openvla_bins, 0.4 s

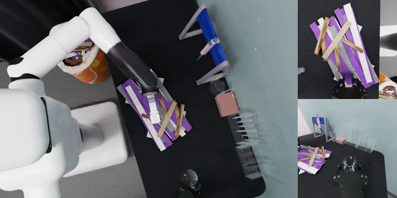R 201 385 965, 62 -69 38, 77 63 -10, 39. L 11 -27 1091, 6 13 99, -98 22 3, 25. Camera 1154, 0 -16 -99

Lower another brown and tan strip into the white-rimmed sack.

128 128 128 128 128 128 0 154 154 129 128 126 112 91
